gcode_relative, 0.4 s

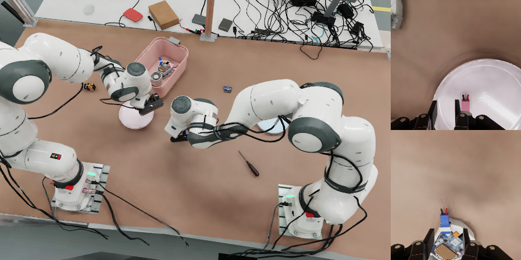R 279 64 74, 16 4 -99, -24 97 0, 43. L 388 265 59, 7 4 -100, -60 80 -1, 28. Camera -184 -28 1122, 41 3 -91, 10 -99 2

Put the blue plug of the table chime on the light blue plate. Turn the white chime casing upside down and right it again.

T1 G91 G1 X0.0 Y0.4 Z0.2 A0.0 B0.0 C0.0 S43.7
T2 G91 G1 X12.6 Y-103.8 Z11.5 A-7.6 B12.2 C-19.3 S32.3
